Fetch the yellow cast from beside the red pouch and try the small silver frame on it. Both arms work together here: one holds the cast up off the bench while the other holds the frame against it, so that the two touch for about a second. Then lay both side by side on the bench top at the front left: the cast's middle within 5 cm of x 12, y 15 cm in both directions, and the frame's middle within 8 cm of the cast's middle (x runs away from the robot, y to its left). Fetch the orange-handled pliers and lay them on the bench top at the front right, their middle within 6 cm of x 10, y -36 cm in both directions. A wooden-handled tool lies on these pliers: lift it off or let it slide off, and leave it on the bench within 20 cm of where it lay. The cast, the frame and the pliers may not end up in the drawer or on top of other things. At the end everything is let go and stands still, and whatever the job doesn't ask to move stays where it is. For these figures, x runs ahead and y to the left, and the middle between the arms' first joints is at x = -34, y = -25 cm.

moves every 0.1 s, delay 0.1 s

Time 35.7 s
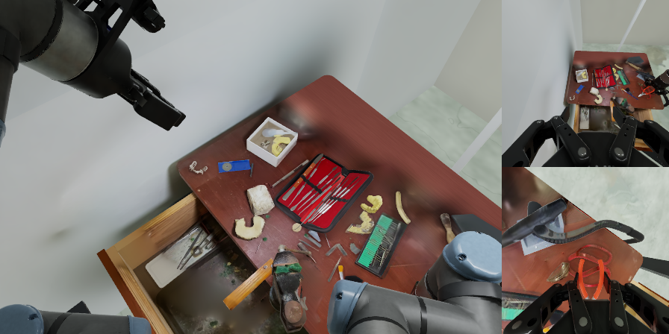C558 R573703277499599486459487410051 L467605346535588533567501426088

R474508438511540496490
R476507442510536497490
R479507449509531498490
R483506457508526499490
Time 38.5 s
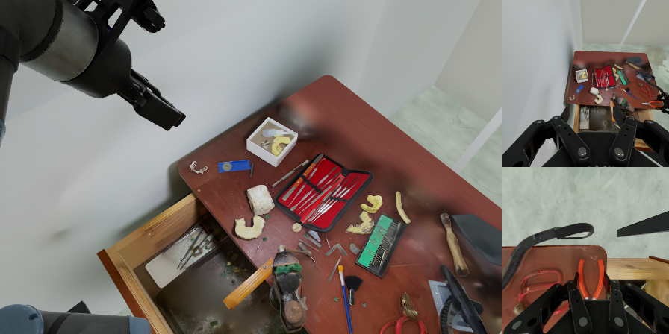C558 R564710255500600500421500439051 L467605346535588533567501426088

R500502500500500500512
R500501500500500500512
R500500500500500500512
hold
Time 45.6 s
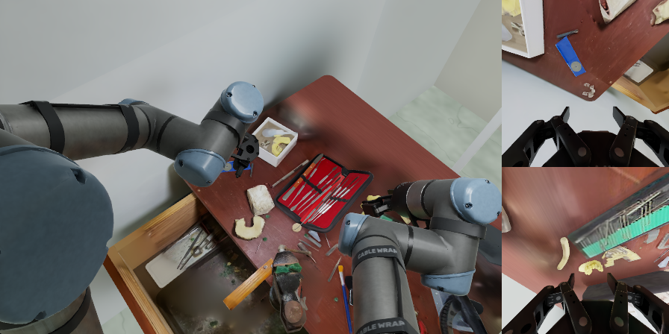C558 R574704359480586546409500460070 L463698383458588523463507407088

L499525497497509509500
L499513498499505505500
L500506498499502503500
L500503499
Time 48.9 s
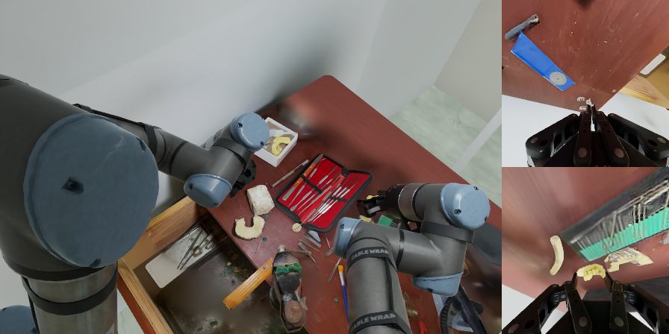C558 R572710362478585549409500459058 L460710384452584526453500412005

hold
R501495498 L502495499
R502490497 L504489498
R503485494 L505486497500505500496
R504480492 L506483497501509500496
R505478490 L506484496501517500497
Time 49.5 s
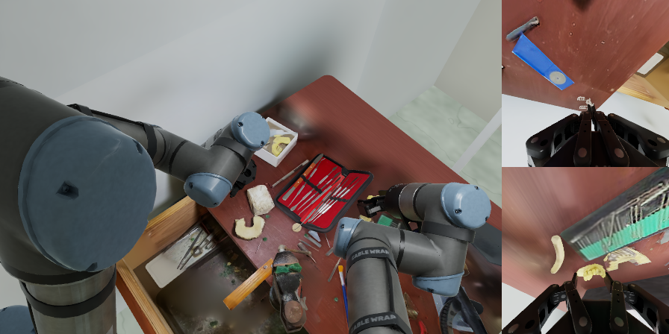C558 R572708361479585549409500459058 L461708383452584526452500412004

R505477489 L505486495502523500497
R505477489 L505487495502528500497
R505476488 L505488495503531500497
R505476488 L505489495503533500497
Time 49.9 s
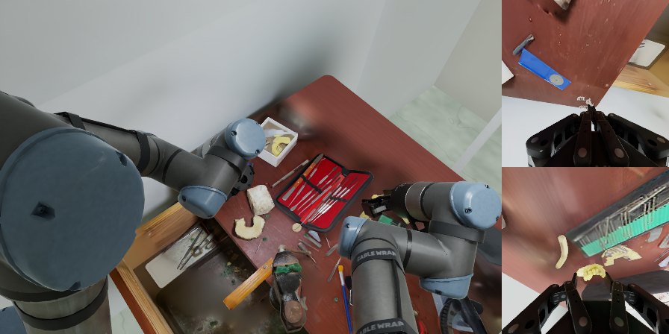C558 R573703359479585549409501459058 L461705382458584536436501423004

R505476488 L504489494503534500497
R505477488 L504489494503534500497
R505477488 L503489494503534500497
R505477488 L504489494503534500497
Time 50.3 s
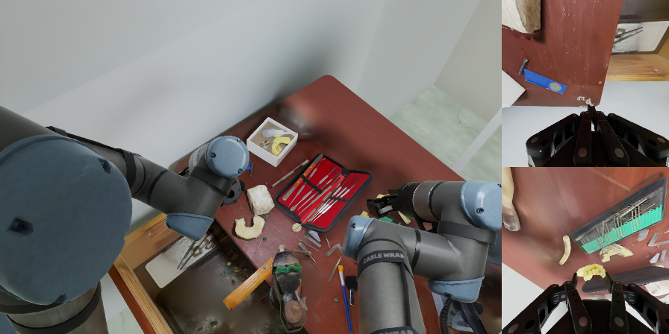C558 R574698356479585549409501459058 L462703380470583547417502444004

R505477488 L504489494503534500497
R505477488 L504489494503534500497
R505477488 L504489494504534500497
R505477488 L504489494504533500497
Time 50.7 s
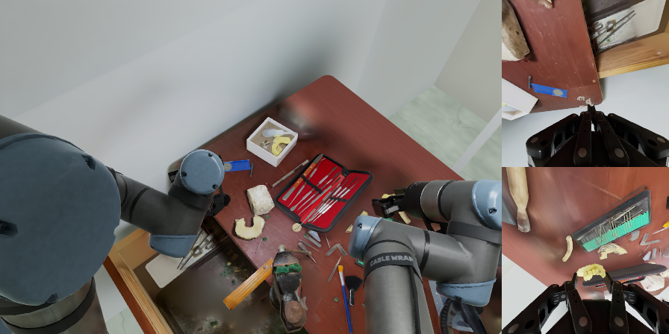C558 R575693354479585549409501459058 L463701379483582555406503466004

R505478489 L504489494504532500497
R504482491 L503491496503526501497
R503487494 L503491496503526501497
R501492496 L504491495503527501497
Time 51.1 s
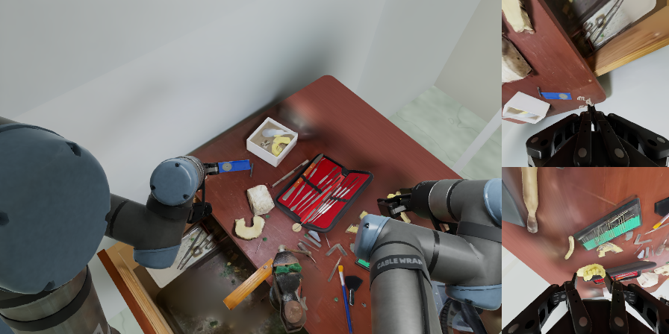C558 R577689351479585549409501459058 L463699378498581559400503492004

R501495497 L504490495503529500497
R500497498 L504489494503531500497
R500497498 L504489494503533500497
R500498499 L504489493503533500497
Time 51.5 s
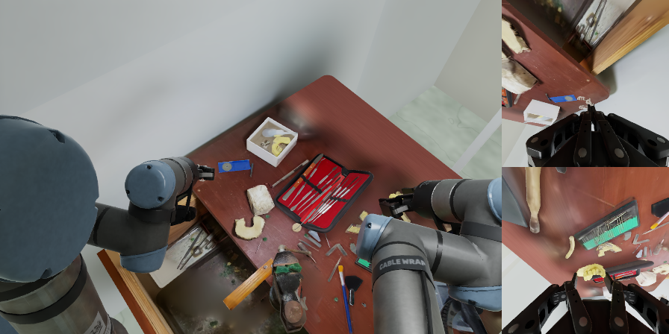C558 R577688351479585549409501459058 L464697376511580560401503515004

L504489493503533500497
L504489493503532500497
L503491494502526500497
L503491495502524500497
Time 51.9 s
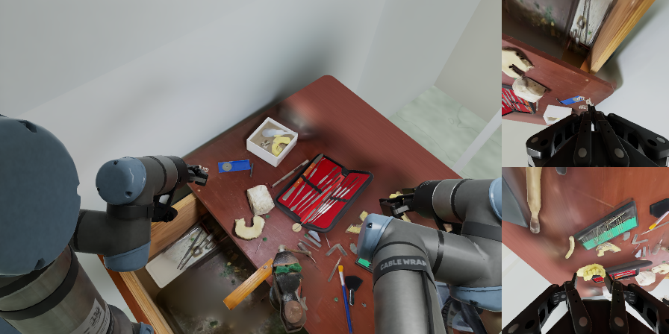C558 R577687350478585548409500459058 L465695375527579556409502541004

L503492495502522500497
L503492496502521500497
L502493496502521499497
L502493496502520499497
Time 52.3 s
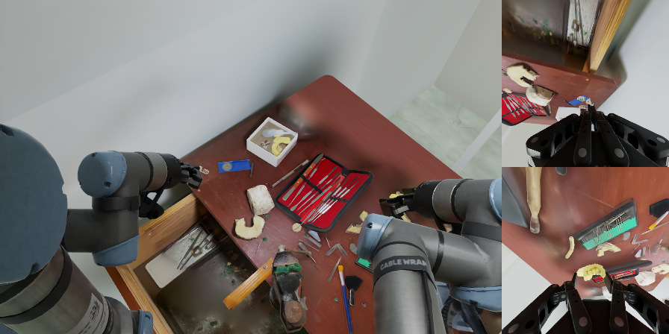C558 R577687350478585548409500459058 L465693373537578551419501558004

L502493496502518499497
L502494497502517500497
L502495498501513500497
L501495499501509500497
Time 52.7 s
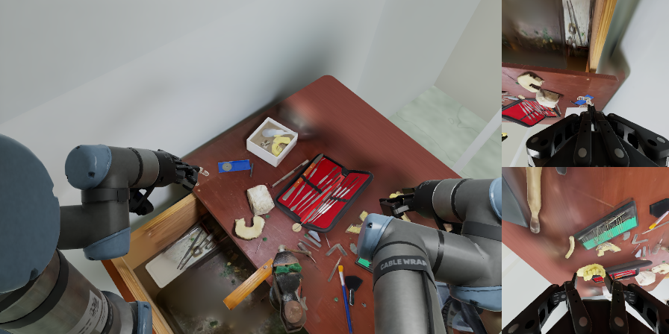C558 R577687350478585549409500459058 L466692372546577545430501571004

L501495500501506500497
L501494500501503500497
L501494500
L501494500
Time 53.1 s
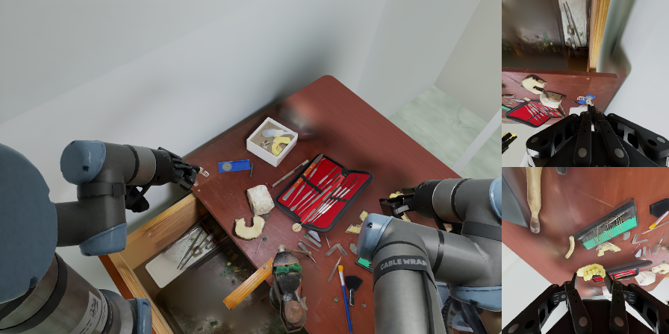C558 R577687350478585549409500459058 L466691372548577543433500574004

L500494500500501500497
L500494501
L500494501500502500497
L500494501
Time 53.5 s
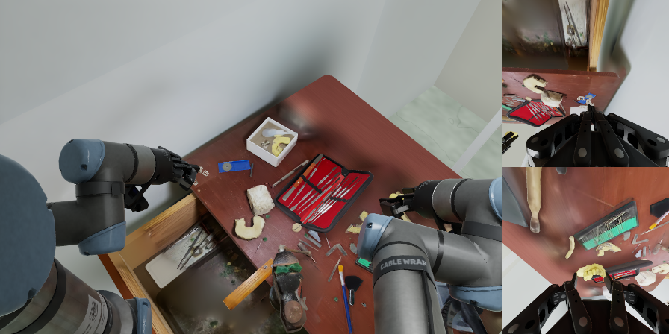C558 R577687351478585549409500459058 L466690372548577542434500575004

L501494501
L501495501
L501496501
L501497501
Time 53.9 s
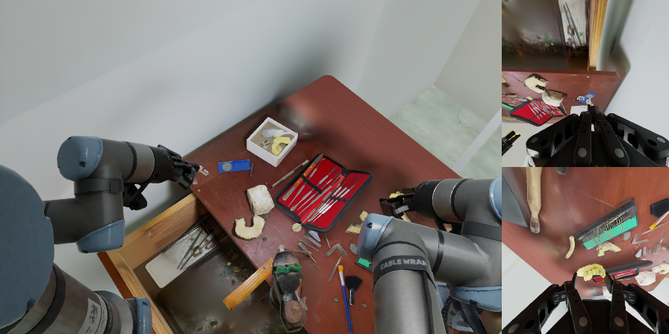C558 R577687351478585549409500459058 L466689372548577542434500575004

L501498500
hold
hold
hold
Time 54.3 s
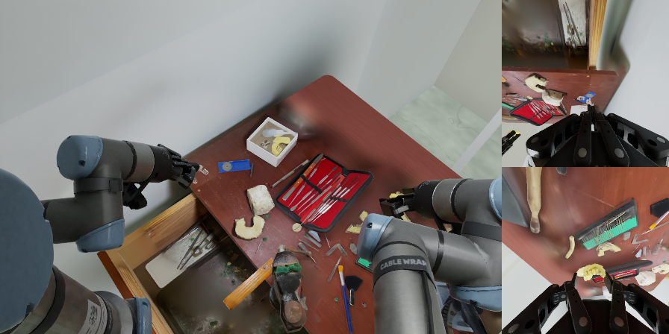C558 R577687351478585549409500459058 L466689372548577542434500576004

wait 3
R479502508500495500490
R423509527499481500490
R345517546499463500490
R355517542499466500490
R383513531499473500490
R340517529499464500490
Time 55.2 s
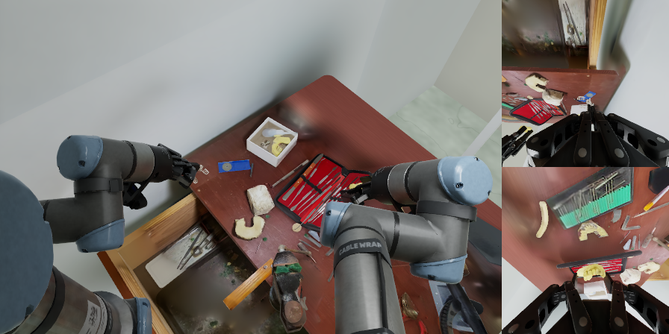C558 R552690359469585543419500441058 L466689372548577542435500576004

R375514520500471500490
R399511514500477500490
R355515510500467501490
R386512505500474501490
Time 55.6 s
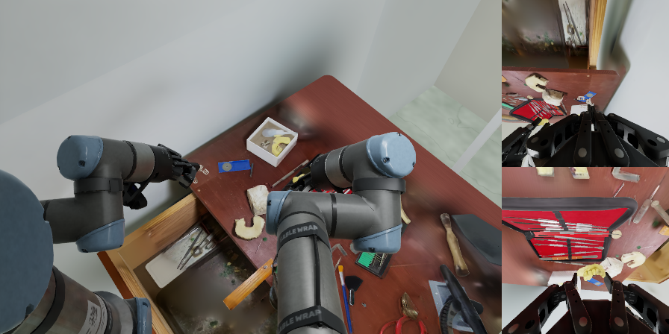C558 R522693365460585534436500423058 L466689372548577542435500576004

R348516499500466501490
R382512497500474501490
R391511493500476501490
R425508494500484500490
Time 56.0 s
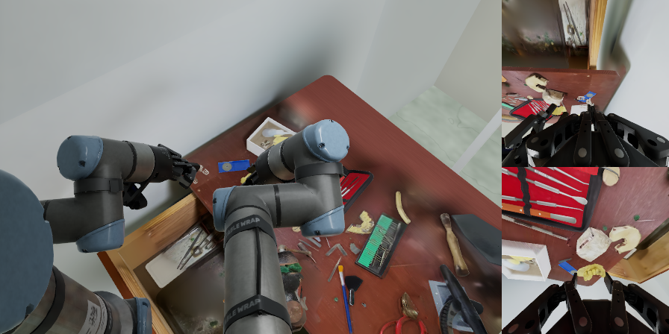C558 R490696366452585524456500410058 L466689372548577542435500576004

R452505495500489500490
R473503497500494500490
R487502498499497500490
R494501499
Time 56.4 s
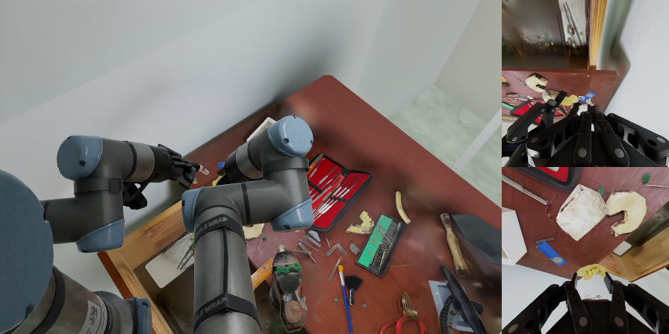C558 R476697365450585519466500406058 L466689372548577542435500576004

R497501499
hold
hold
hold
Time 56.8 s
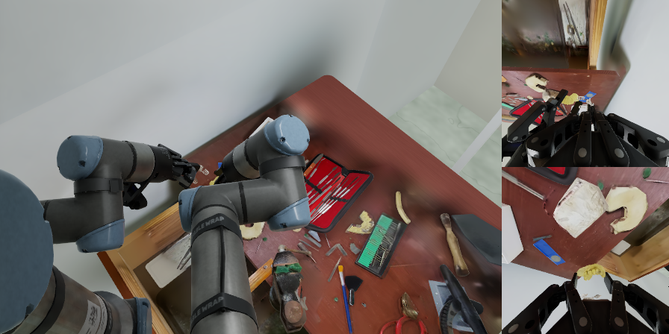C558 R475698365450585517467500406058 L466689372548577542434500576004

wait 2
L503501500
L506503499
L509503498
L510504497
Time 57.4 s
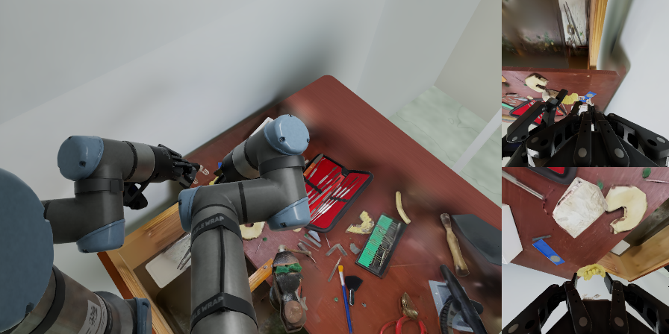C558 R475698365450585517467499406058 L467689372548577542434500575004

L511505497
L510505497
L510505497
L508504498
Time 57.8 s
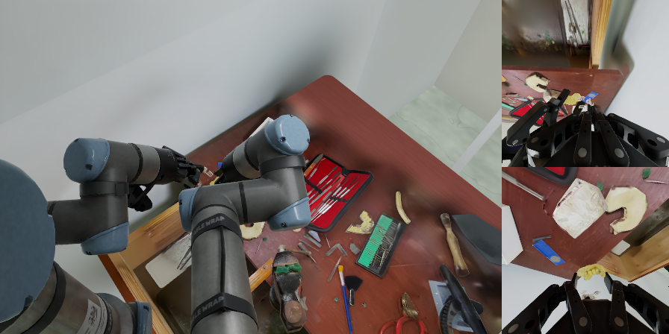C558 R475698365450585517467499406058 L469690371548577542434500575004

L506505498
L505505498
L504506499
L503506499
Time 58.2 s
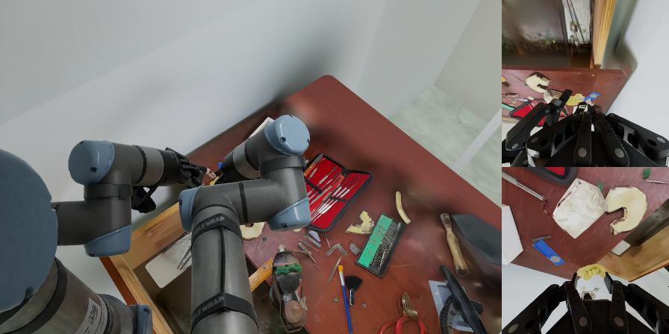C558 R475698365450585517467499406058 L470691371548577542434500575003

L503506499
L503506499
L502505499
L502505499
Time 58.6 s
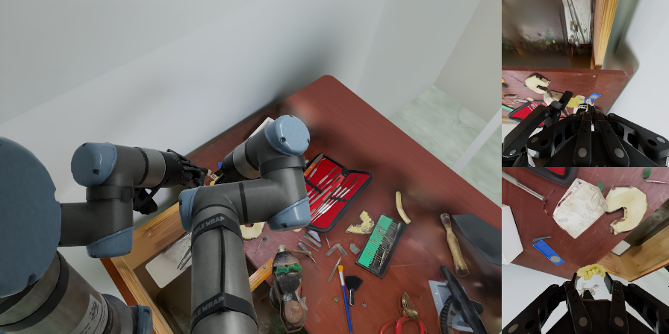C558 R475698365450585517467500406058 L471693371548577542434500575003

L501504499
L501504499
L501504499
L501504499
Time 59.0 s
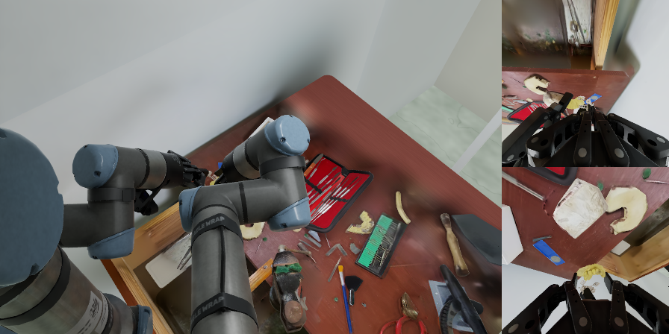C558 R475698365450585517467500406058 L471694371548577542434500575003

L501505499
L501505499
L501505499
L501505498
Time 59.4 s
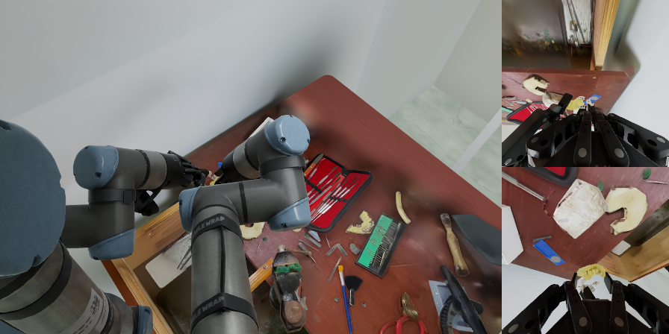C558 R475698365450585517467500406058 L471694371548577542434500575003

L501505498
L501504498
L501504498
L501503498
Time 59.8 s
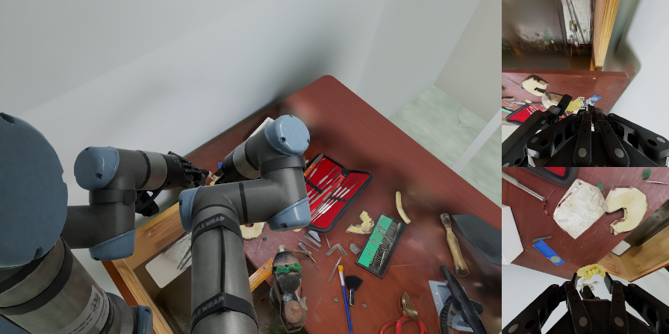C558 R475698365450585517467500406058 L471695371548577543434499575003

L501503498
L501502498
L501502498
L501502498
L501502498
L501502498
L501502498
L501502498
L501502498
L501502498
L501502498
L501502498
L501502498
L501502498
L501502498
L501502498
L501502498
L501503498
L501503497
L501503497
L501503497
L501503497
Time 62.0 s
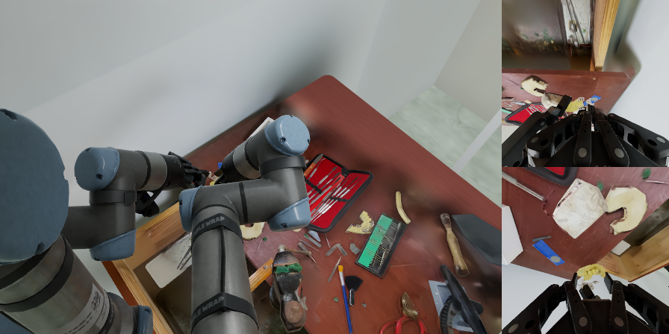C558 R475698365450585517467499406058 L471695371548576543434499575003

L501503497
L501503497
L501503497
L501503497
L501503497
L501502497
L501502497
L501502498
L501502498
L501502498
L501502498
L501502498
L501502498
L501502498
L501502498
L501502498
R501503501 L500497498
R502505501501502500490 L499492498
R502508501 L499495501
R502511501500504500490 L499498505
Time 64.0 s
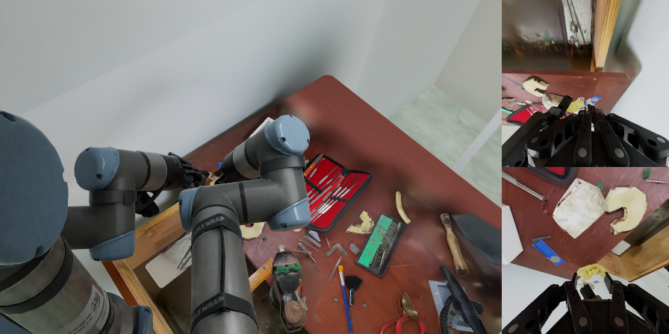C558 R475698365450585518467500406058 L471695370548577542434500575004

R503515499499504500490 L499505508499500501497
R504518499499505500490 L499511509
R504519499499505500490 L500517509498500502497
R504521498499505500490 L500519509
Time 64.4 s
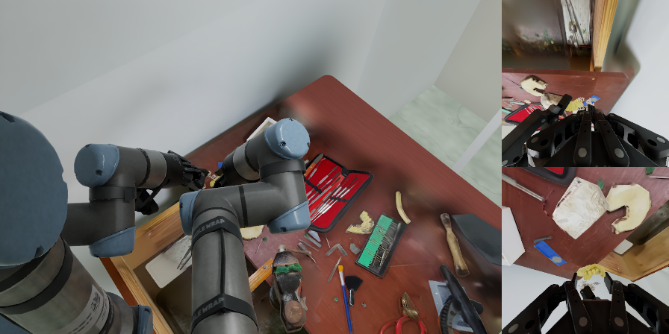C558 R475699366450584520464501407058 L471696372548577542434500575004

R504521498499505499490 L501521509498500503497
R504521498499505499490 L501521509497500504497
R504521498499505499490 L501522508496500505497
R504521498499505499490 L501522508495500505497
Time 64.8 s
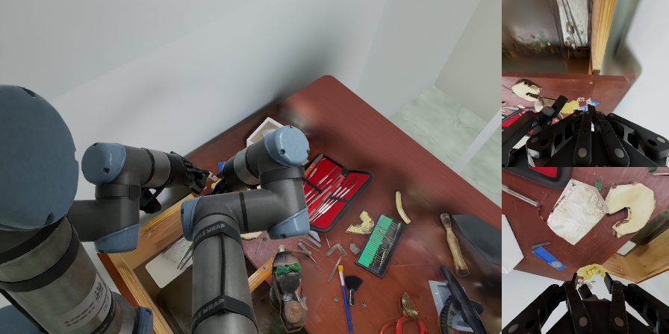C558 R476702366451584522460501408058 L471701374546580540434500575004

R504520498499505500490 L500522507495500505497
R504520498498504500490 L500521507496500505497
R503517498498503500490 L500517505497500504497
R503517498 L501514504498500503497
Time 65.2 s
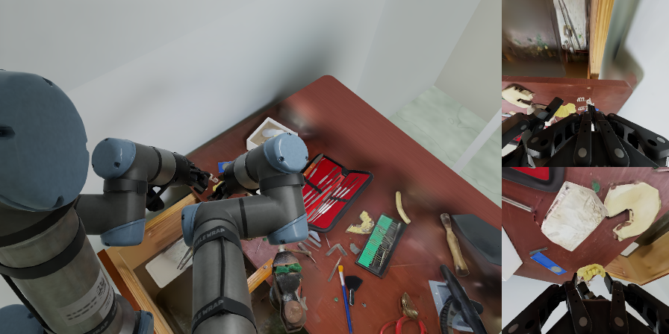C558 R476705366451584524457501410058 L470706376542583537434500575004

R503517498 L501512502
R503516498 L501509501
R503515498 L501507501
R503513498 L501505500
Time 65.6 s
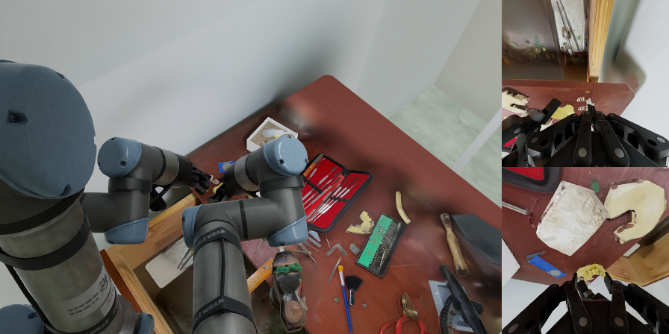C558 R476707366452584524456500410058 L470709376541584536434500575004

R503511498 L501503500
R503510498499501499514 L501502500500500500519
R503509498499501499514 L501501500500500500519
R502508498499501499514 L501501500499500500519
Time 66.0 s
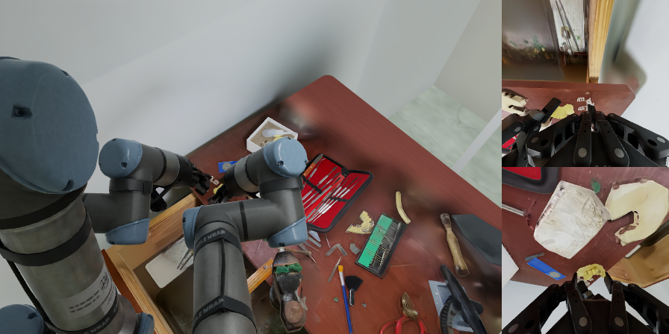C558 R476708366452584524456500410058 L471709377541584536434499575004

R502506498499501500514 L501501499499500500519
R501504499500500500514 L501501499499500500512
hold
hold
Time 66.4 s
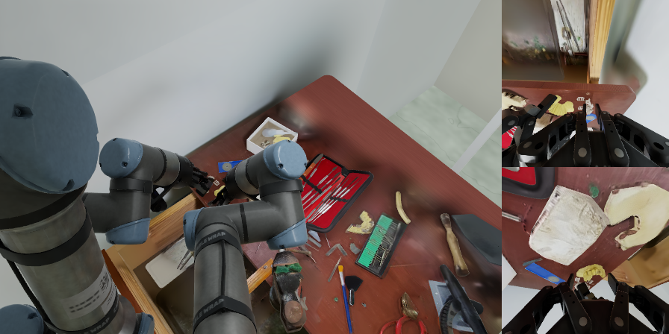C558 R477710366452585524455500411072 L471710376541584536434500575023

hold
R499498500
R499498500
R499498500
R499498500
R499498500
R502493499 L497495499
R504489498 L495491497
R507484497 L493487495
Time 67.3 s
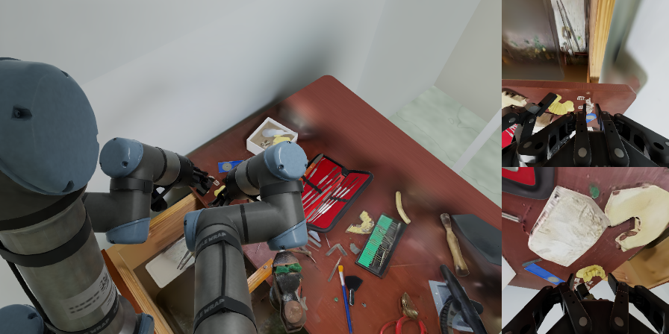C558 R477710365452584524456500410072 L471709377541584536434500575023

R509483495 L492484493
R510482494 L492482492
R511482494 L492482492
R509486495 L494486493
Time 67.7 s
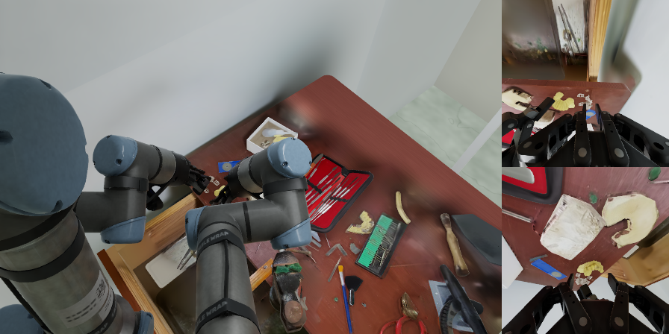C558 R479706365452584524456501410072 L469705375541584536434500575023

R506491497 L495491495
R504495498 L497495497
R502498499 L498498498
R502499499
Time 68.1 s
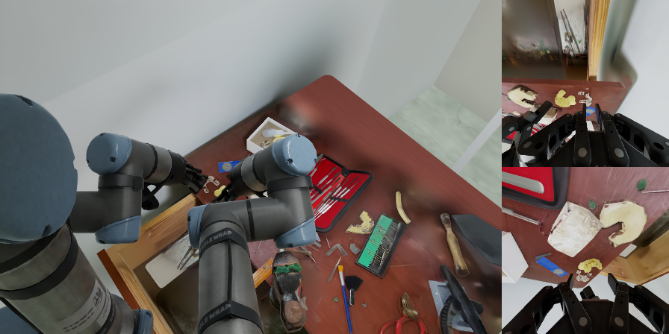C558 R480703364452584524456501410072 L468703374541584536434500575023

hold
hold
hold
hold
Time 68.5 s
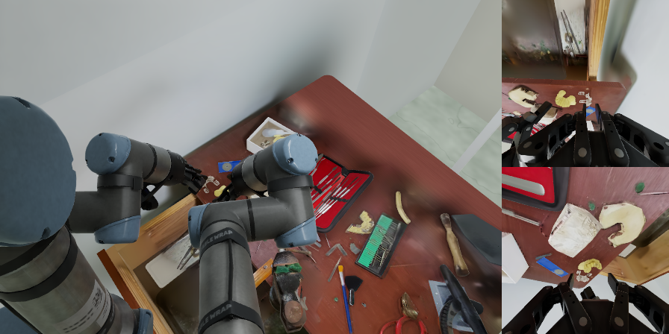C558 R481703364452584524456500410072 L468702374541584536434500575023

hold
hold
hold
hold
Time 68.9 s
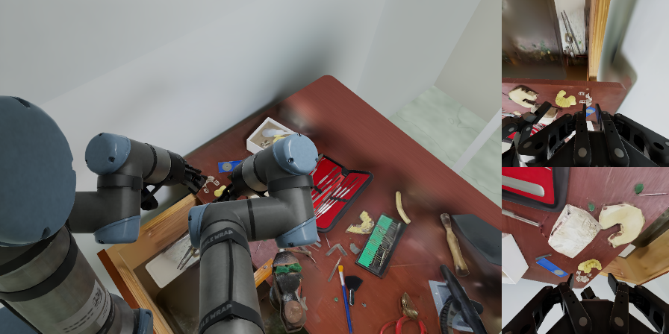C558 R481703364452585524456500410072 L467703374541584536434500575023

hold
hold
hold
hold
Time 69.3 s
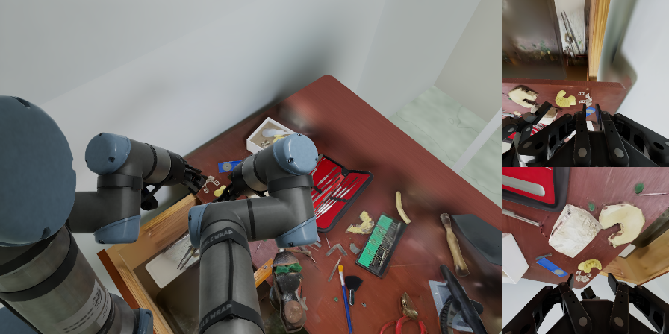C558 R481703364452585524456500410072 L467703374541584536434500575023

hold
hold
hold
hold
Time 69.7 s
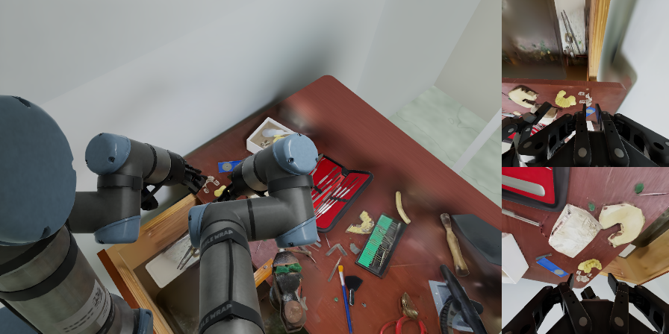C558 R481703364452585524456500410072 L467703374541584536434500575023

done
